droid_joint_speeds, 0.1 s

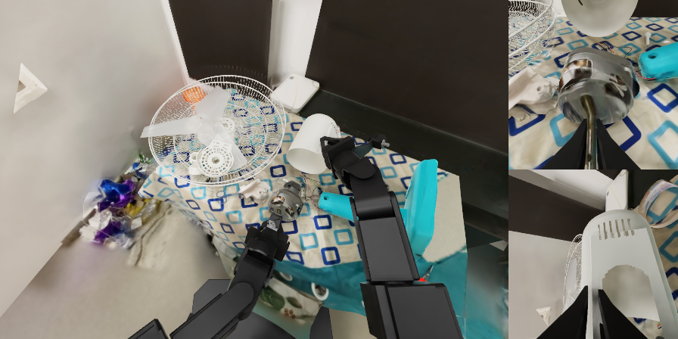R joints -1 2 2 -97 -66 -21 24, 582 -162 173, 89 26 -36, -24 -41 -88, 9. L joints -8 -7 -51 84 5 25 -9, 405 -35 54, 81 -37 -45, -43 -90 -2, 9. Torso joints 0. Base. Camera 218 24 655, 50 0 -87, 0 -100 0

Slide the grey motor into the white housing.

[0.06, -0.02, -0.01, 0.21, -0.03, 0.21, -0.08, 1.00, 0.00, 0.00, -0.01, 0.06, 0.01, -0.01, 0.03, 1.00, 0.000, 0.000, 0.000, 0.00]
